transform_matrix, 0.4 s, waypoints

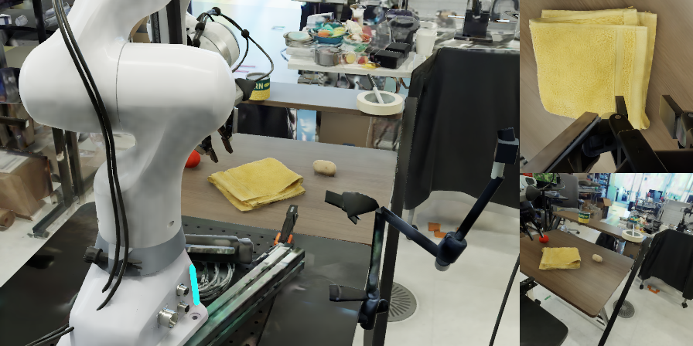R 519 95 119, 26 -21 -94, -74 59 -33, 36. Camera -619 -371 732, 83 28 -48, 31 -95 0
matrix: -0.626 -0.735 0.260 0.519 -0.780 0.590 -0.210 0.095 0.001 -0.334 -0.942 0.119; gripper: 0.036

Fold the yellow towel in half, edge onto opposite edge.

matrix: -0.632 -0.729 0.262 0.527 -0.775 0.596 -0.212 0.089 -0.002 -0.337 -0.941 0.027
